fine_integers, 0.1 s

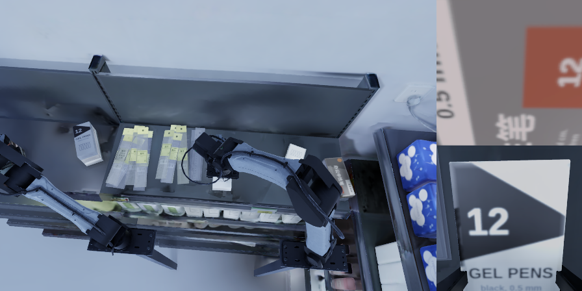R 248 1 57, 23 2 -97, 3 -100 -1, 58. L 224 767 4, 4 2 -100, 56 -83 1, 66. Camera -114 1 930, 47 2 -88, 7 -100 1
24768,91,5655,-31065,-419,-3691,5822,22396,76743,406,-29927,-9233,-746,6558

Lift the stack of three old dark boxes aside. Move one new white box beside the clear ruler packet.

24940,170,3470,-31321,-50,-3927,3970,22625,76816,171,-29957,-9089,-888,9138
